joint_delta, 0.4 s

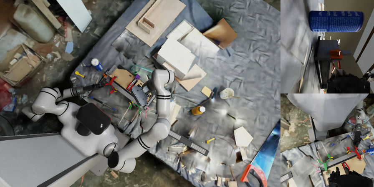R joints 98 68 -136 -45 -55 -110 60, 308 -81 285, -27 23 -93, 32 94 14, 24. L joints 37 -107 109 74 32 69 -127, 239 162 88, 79 -61 0, -1 0 100, 14. Camera 179 -200 1321, 14 11 -98, 63 -78 0

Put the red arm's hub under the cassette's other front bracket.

R500500500500500500500499 L496505496496496504496486
